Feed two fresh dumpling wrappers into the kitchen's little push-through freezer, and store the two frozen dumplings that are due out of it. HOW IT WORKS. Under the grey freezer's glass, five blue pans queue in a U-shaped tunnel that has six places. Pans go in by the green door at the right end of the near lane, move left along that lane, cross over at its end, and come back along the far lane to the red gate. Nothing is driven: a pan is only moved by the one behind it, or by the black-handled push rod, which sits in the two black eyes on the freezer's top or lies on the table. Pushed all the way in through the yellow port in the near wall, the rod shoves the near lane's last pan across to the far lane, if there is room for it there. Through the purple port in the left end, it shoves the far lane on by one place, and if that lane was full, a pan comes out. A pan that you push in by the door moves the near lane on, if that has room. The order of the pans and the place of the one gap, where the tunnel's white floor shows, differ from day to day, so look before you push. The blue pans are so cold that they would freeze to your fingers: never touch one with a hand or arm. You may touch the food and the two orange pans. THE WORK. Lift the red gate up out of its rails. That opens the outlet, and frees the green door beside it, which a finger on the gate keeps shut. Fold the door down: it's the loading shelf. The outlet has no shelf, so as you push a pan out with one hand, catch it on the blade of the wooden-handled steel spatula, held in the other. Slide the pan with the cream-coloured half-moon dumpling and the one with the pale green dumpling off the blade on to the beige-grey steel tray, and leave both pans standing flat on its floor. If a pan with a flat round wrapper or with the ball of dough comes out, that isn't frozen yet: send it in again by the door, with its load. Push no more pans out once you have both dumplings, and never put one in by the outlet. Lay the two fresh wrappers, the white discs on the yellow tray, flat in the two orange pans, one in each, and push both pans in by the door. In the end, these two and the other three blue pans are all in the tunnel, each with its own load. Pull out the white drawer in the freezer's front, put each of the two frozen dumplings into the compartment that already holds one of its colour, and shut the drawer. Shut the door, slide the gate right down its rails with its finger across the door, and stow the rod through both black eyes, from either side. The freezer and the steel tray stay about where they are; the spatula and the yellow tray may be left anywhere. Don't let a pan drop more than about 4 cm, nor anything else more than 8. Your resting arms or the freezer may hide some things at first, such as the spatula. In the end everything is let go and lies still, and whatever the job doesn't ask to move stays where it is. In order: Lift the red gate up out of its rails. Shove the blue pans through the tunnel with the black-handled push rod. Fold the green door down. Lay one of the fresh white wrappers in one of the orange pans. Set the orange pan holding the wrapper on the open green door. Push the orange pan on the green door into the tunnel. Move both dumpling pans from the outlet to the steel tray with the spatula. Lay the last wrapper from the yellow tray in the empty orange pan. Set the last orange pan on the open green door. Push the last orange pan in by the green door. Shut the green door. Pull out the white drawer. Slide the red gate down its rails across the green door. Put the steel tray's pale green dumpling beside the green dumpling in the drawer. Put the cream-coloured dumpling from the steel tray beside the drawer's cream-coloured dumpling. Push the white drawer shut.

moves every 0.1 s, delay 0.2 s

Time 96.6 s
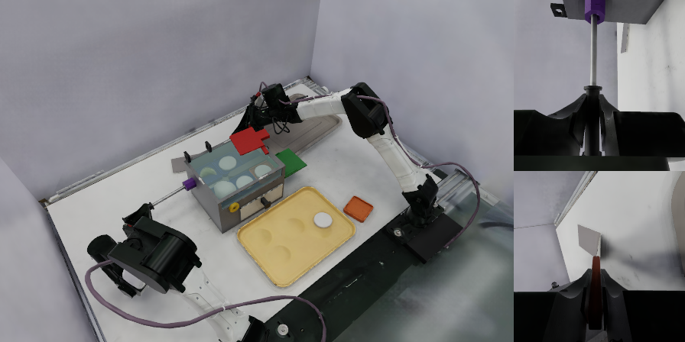C550 R483709469415550514552585511012 L428699385536503593506600494018

R540454508505496506490
R541456506505495506490
R540462503504495505490
R542462507504495504490
